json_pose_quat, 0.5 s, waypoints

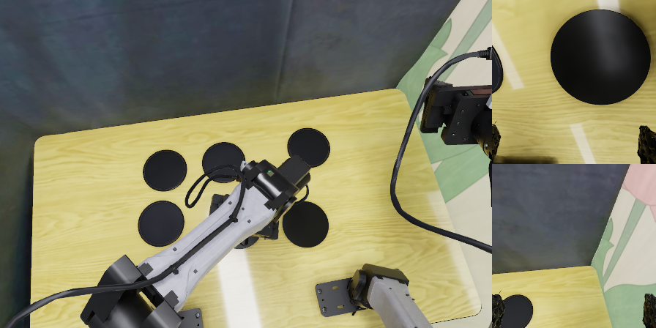R 260 -315 438, 84 -23 -48, -20 -97 12, 93. L 188 19 112, 4 26 -97, -30 -92 -26, 93. Camera 67 22 824, 33 -6 -94, -18 -98 0
{"right": {"position": [0.260, -0.315, 0.438], "rotation": [0.103, 0.859, -0.055, 0.498], "gripper": 0.093}, "left": {"position": [0.188, 0.019, 0.112], "rotation": [0.132, -0.979, 0.156, -0.001], "gripper": 0.093}}

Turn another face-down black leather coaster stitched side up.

{"right": {"position": [0.260, -0.316, 0.439], "rotation": [0.102, 0.859, -0.056, 0.498]}, "left": {"position": [0.193, -0.009, 0.064], "rotation": [0.008, -0.988, 0.156, 0.003], "gripper": 0.094}}
